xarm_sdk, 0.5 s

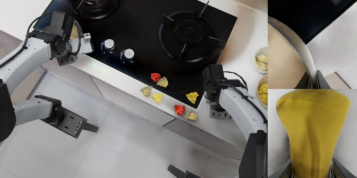R 304 -242 14, 14 -48 -87, -96 -28 0, 45. L 235 387 47, 23 23 -94, -67 -66 -33, 9. Camera 44 10 813, 22 11 -97, 44 -90 0
right.set_servo_cartesian([303.7, -242.2, 14.1, -179.8, -30.1, -73.6])
right.set_gripper_position(385)
left.set_servo_cartesian([234.8, 386.9, 47.1, -160.8, 0.3, -45.3])
left.set_gripper_position(80)

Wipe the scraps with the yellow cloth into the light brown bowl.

right.set_servo_cartesian([301.8, -242.0, 12.2, -180.2, -29.9, -73.4])
right.set_gripper_position(245)
left.set_servo_cartesian([234.6, 387.5, 47.7, -160.7, 0.5, -45.3])
left.set_gripper_position(0)
